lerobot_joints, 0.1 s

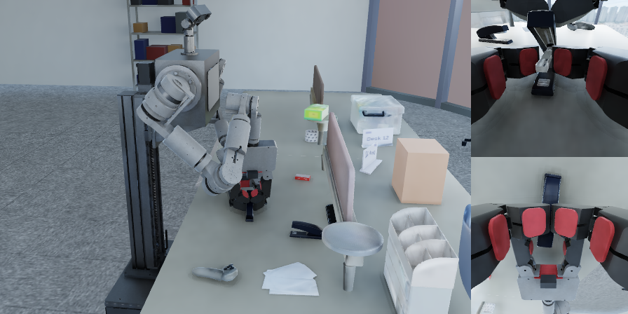R joints 137 -93 34 111 57 -115 -15, 321 -91 64, -7 28 -96, -97 -23 0, 1. L joints -70 -65 150 -92 38 -18 -27, 319 -76 32, 24 -95 -23, -97 -23 -5, 3. Torso joints 577. Base. Head -7 49. Camera 492 -1762 868, -13 93 -34, 99 13 0
{"right_j1.pos": 137.0, "right_j2.pos": -92.9, "right_j3.pos": 34.3, "right_j4.pos": 111.2, "right_j5.pos": 56.5, "right_j6.pos": -114.7, "right_j7.pos": -15.3, "right_grip.pos": 1, "left_j1.pos": -69.8, "left_j2.pos": -65.2, "left_j3.pos": 150.1, "left_j4.pos": -91.9, "left_j5.pos": 37.9, "left_j6.pos": -18.1, "left_j7.pos": -27.5, "left_grip.pos": 2, "t1.pos": 576.6, "forward.pos": 0.0, "left.pos": 0.0, "turn_left.pos": 0.0, "pan.pos": -6.9, "tilt.pos": 49.3}

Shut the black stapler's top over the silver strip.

{"right_j1.pos": 137.0, "right_j2.pos": -92.9, "right_j3.pos": 34.3, "right_j4.pos": 111.2, "right_j5.pos": 56.5, "right_j6.pos": -114.7, "right_j7.pos": -15.3, "right_grip.pos": 0, "left_j1.pos": -69.8, "left_j2.pos": -65.2, "left_j3.pos": 150.1, "left_j4.pos": -91.9, "left_j5.pos": 37.9, "left_j6.pos": -18.1, "left_j7.pos": -27.5, "left_grip.pos": 0, "t1.pos": 576.6, "forward.pos": 0.0, "left.pos": 0.0, "turn_left.pos": 0.0, "pan.pos": -6.9, "tilt.pos": 49.2}
